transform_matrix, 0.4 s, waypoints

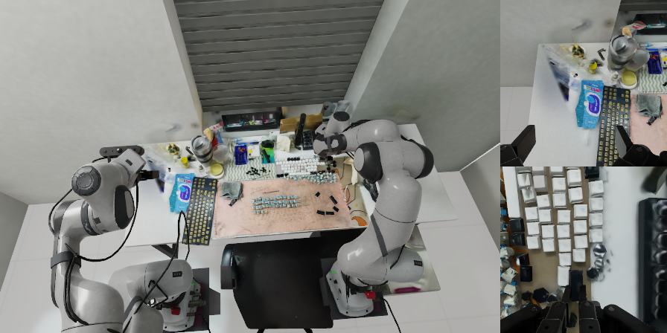R 599 -393 39, 0 -2 -100, 100 -6 0, 11. L 349 410 458, 48 1 -88, -1 -100 -1, 88. Camera -110 40 1320, 47 -2 -88, -7 -100 -2
right matrix: 0.060 0.998 -0.005 0.599 0.998 -0.060 -0.023 -0.393 -0.023 -0.003 -1.000 0.039; gripper: 0.011
left matrix: 0.876 -0.006 0.482 0.349 -0.011 -1.000 0.006 0.410 0.482 -0.011 -0.876 0.458; gripper: 0.088

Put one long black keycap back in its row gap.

right matrix: 0.042 0.999 -0.003 0.602 0.999 -0.042 -0.006 -0.390 -0.006 -0.003 -1.000 0.032; gripper: 0.000
